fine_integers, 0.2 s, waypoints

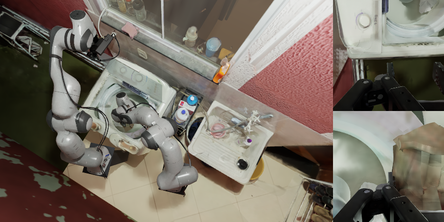R 293 161 306, -47 -7 -88, -83 39 41, 52. L 632 325 792, -8 3 -100, -95 29 8, 51. Camera 162 -201 1899, 19 4 -98, 21 -98 0
29270,16087,30616,14989,-22233,-2848,5169,63174,32522,79160,18398,-24880,-1068,5055

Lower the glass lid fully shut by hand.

28929,16363,27194,15010,-22288,-2809,1476,65526,31892,78282,18188,-24984,-960,5045
